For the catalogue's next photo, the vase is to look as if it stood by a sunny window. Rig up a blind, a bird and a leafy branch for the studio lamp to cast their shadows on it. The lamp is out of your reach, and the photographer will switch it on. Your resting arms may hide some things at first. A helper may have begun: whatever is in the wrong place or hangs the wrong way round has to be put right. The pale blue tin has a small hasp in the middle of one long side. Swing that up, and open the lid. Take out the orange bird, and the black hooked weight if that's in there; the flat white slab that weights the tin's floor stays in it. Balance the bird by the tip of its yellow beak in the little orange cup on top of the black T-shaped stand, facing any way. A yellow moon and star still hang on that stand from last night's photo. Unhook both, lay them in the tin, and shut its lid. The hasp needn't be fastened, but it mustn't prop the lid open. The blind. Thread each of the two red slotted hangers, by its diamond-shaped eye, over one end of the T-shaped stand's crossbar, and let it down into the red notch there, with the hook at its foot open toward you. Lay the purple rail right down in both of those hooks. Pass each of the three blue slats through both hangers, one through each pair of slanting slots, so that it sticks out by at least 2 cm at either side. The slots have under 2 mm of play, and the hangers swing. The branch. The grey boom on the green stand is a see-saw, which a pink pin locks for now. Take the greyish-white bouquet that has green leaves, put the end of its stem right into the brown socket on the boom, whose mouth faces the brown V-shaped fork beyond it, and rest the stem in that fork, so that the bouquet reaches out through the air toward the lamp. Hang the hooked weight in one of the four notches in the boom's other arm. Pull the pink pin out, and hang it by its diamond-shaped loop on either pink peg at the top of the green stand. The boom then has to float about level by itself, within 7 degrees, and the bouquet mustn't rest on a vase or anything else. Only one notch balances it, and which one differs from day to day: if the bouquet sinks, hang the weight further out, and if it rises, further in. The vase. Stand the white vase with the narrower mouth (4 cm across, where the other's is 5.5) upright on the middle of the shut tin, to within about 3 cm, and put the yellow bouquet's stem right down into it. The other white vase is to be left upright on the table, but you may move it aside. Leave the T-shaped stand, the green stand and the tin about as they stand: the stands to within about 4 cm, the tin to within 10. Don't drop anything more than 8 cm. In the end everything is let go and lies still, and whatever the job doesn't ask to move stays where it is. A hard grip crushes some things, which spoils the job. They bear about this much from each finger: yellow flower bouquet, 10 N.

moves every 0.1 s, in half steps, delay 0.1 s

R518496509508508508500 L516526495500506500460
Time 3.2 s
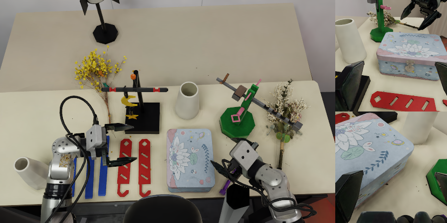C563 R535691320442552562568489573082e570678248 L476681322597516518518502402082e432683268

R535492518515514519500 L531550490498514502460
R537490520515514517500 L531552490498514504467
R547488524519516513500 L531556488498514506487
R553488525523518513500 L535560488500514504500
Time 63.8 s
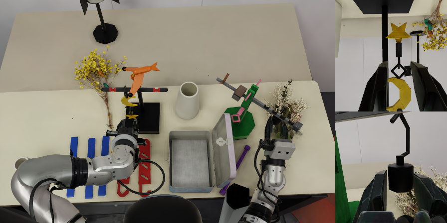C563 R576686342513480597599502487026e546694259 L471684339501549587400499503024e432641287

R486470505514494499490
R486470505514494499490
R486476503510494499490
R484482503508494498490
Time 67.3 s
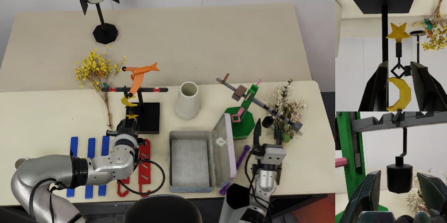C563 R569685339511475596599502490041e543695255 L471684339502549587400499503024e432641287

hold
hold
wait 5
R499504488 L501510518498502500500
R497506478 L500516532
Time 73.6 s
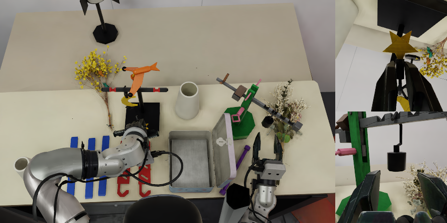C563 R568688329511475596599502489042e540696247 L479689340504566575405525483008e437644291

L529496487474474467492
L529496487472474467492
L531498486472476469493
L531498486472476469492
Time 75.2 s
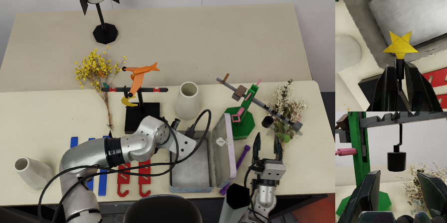C563 R568688329511475596599502489042e540696247 L503694325530594518458530414008e450654298

L539502474463478476492
L539500474463478476492
L543498474463480476492
L545498472463480478492
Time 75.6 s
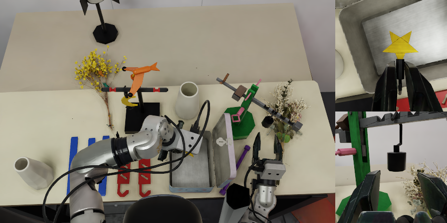C563 R568688329511475596599502489042e540696247 L509696320540591502473514405008e454659298

L533518482473484483492
L518534491485490489492
L510540499494496494492
L510520501
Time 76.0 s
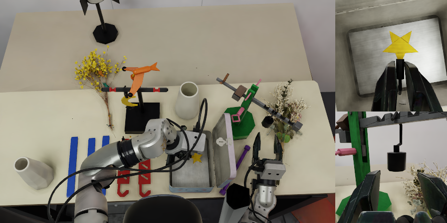C563 R568688329511475596599502489042e540696247 L514701317548587492483500401008e457665298

L506518502
L504518502
L504520500
L504516500
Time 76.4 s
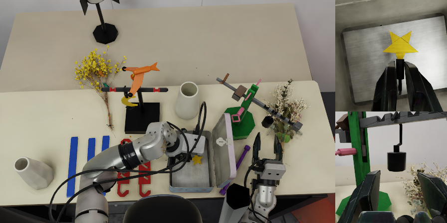C563 R568688329511475596599502489042e540696247 L514706317549587491484499401008e457668297

L504514500
L504512500
L506512500
L506512500
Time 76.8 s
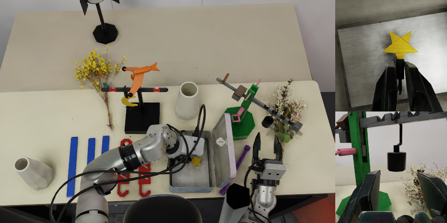C563 R568688329511475596599502489042e540696247 L514709317549587492484500401008e458669296

L504506500
hold
L504498498
L504498500
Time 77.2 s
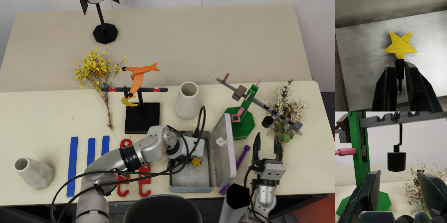C563 R568688329511475596599502489042e540696247 L514711317549587492483500401008e458670295

L504496500
L504496498500502498515
L502496498500500498515
L502496500500500498510
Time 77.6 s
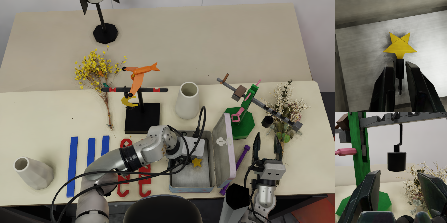C563 R568688329511475596599502489042e540696247 L515711317549587492483500401016e458670295

L502498498
hold
hold
L484466503
L466436508500498496500
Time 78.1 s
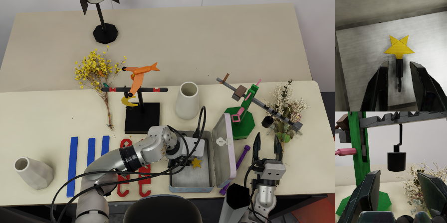C563 R568688329511475596599502489042e540696247 L514710318549587492483501401022e457670295

L467426512507490482500
L481434513511486471500
L487444515514480465500
L483448521514476465500
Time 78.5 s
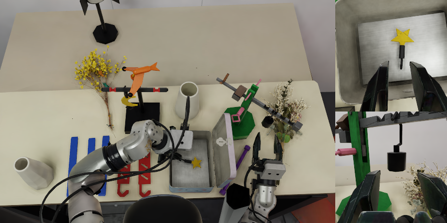C563 R568688329511475596599502489042e540696247 L509699320558581499490506401022e449668294

L477452521514472467500
L473452523514470467500
L467452524514468469500
L463452524516468469500
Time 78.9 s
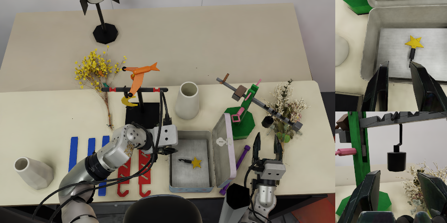C563 R568688329511475596599502489042e540696247 L504692324572568516510513401022e442673288

L459454524515468471500
L457454524515466473500
L453454524513466473500
L451454524513466473500
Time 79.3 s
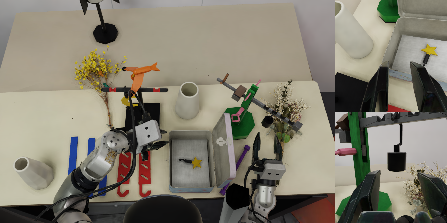C563 R568688329511475596599502489042e540696247 L497685328577552537533517407022e438679281

L449456523513466473500
L449456523513466473500
L445456521513466473500
L445456521511468473500
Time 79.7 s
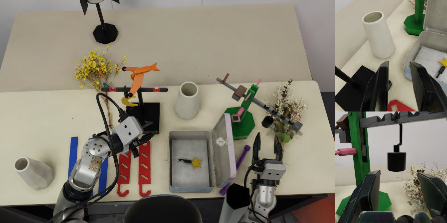C563 R568688329511475596599502489042e540696247 L488677332575535557555516418022e438684275

L443458519511468473500
L443460519511468473500
L443462517511468473500
L443464515511470473500
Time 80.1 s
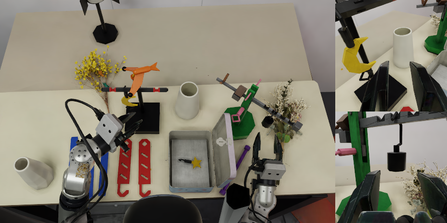C563 R568688329511475596599502489042e540696247 L477669336566517573573510432022e440688271

L443466515511470471500
L443464515513470471500
L466478508509482482500
L488492501502494494500
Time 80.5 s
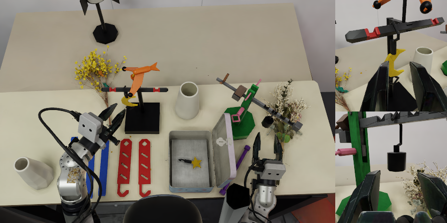C563 R568688329511475596599502489042e540696247 L466662339552500586586500448022e444691270

L504502496
L508506496
L510504497
L510506497
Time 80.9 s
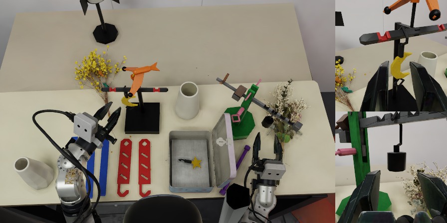C563 R568688329511475596599502489042e540696247 L465661340549498587587499451022e445691270

L510506497
L508504498
L504502500
hold
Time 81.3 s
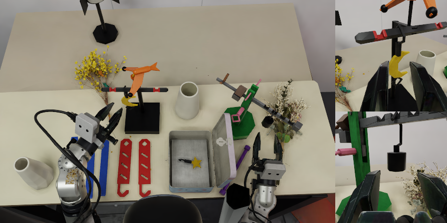C563 R568688329511475596599502489042e540696247 L466662339551499586586499449022e445691270

hold
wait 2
L509500516
L517500527500498500500
L518500533
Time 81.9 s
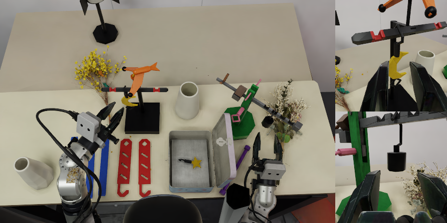C563 R568688329511475596599502489042e540696247 L467662341552499586586499448022e445691271

L515502529
L511500523
L509500518
L507500518
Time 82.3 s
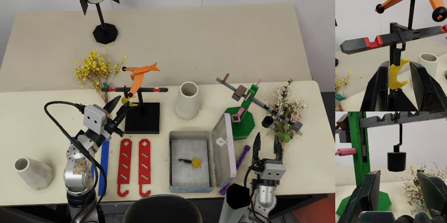C563 R568688329511475596599502489042e540696247 L470662345551500586586499449022e447690274

L507498516500498500500
L507496516
L509496516
L505498512
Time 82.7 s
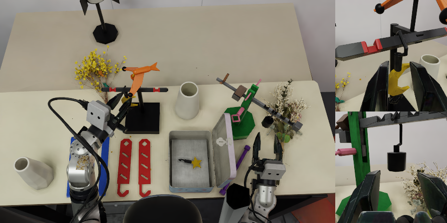C563 R568688329511475596599502489042e540696247 L471662348551500586586498449022e448689276

L504498506
L502496502
L500496502
L500496502
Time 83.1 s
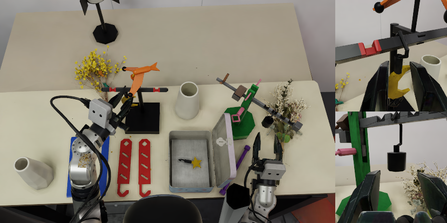C563 R568688329511475596599502489042e540696247 L472663349551500586586498449022e448689276

L500496502502498500478
L500496502502498498478
L500498500502498500492
L500498500502500500492
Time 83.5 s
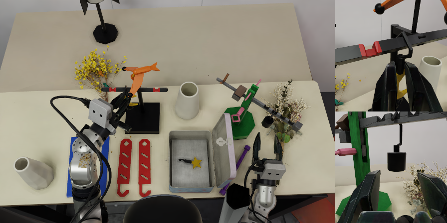C563 R568688329511475596599502489042e540696247 L472662349550500587587498450008e449689276

L500498500500500500492
hold
hold
hold
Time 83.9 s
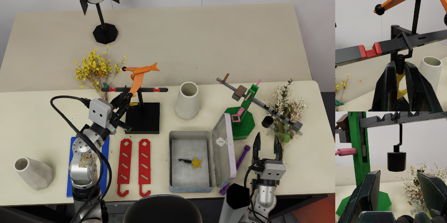C563 R568688329511475596599502489042e540696247 L472662349550499587587498450008e449689277

hold
L492496500
L486494501
L474494501
L470498500
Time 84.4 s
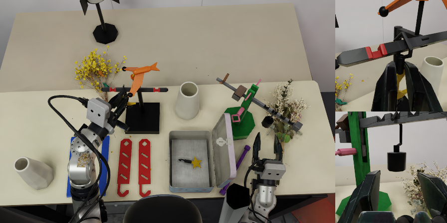C563 R568688329511475596599502489042e540696247 L470662349549500587587499451008e448689277

L462500500
L456500500
L468502500
L470500500
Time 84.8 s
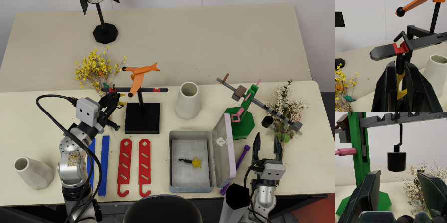C563 R568688329511475596599502489042e540696247 L464661349549500587587499451008e445688276

L472502499
L468502500
L480502499
L482500499
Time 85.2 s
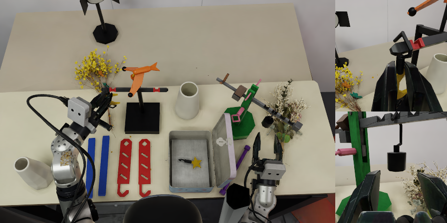C563 R568688329511475596599502489042e540696247 L459661349550500587587499450008e442687276

L482500499
L480502499
L480502499
L480502499
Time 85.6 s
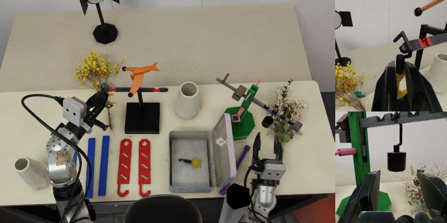C563 R568688329511475596599502489042e540696247 L457661349550500587587499450008e441686275

L482502499
L488502499
L492502500
L494502500
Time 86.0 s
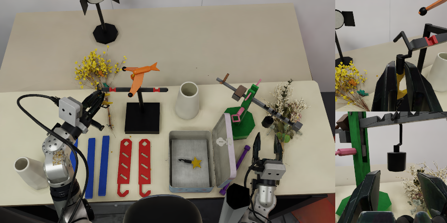C563 R568688329511475596599502489042e540696247 L455661349550500587587499450008e440686275

L494500498
L496500498
hold
hold
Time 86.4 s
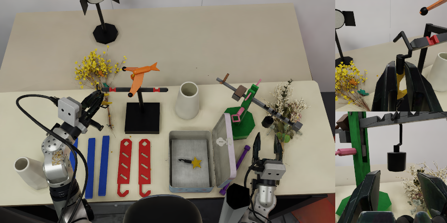C563 R568688329511475596599502489042e540696247 L454661349550500587587498450008e440686275

hold
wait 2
L507524488486504493493
L513546479475508487493
L531552472469516482493
